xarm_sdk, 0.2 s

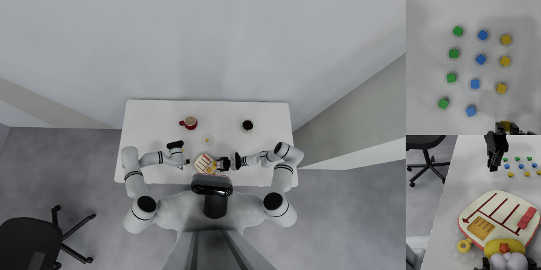R 235 -86 26, 3 70 -71, 100 -4 0, 52. L 244 146 42, 0 1 -100, 15 -99 -1, 12. Camera 46 22 1264, 30 -1 -95, -3 -100 0
right.set_servo_cartesian([234.8, -86.2, 25.8, -179.8, -44.7, 87.7])
right.set_gripper_position(716)
left.set_servo_cartesian([243.8, 146.2, 42.3, -179.7, 0.0, 8.9])
left.set_gripper_position(169)

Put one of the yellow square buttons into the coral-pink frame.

right.set_servo_cartesian([235.1, -86.3, 25.7, -179.9, -44.7, 87.8])
right.set_gripper_position(636)
left.set_servo_cartesian([231.9, 121.0, 51.4, -180.4, 0.3, 12.9])
left.set_gripper_position(0)
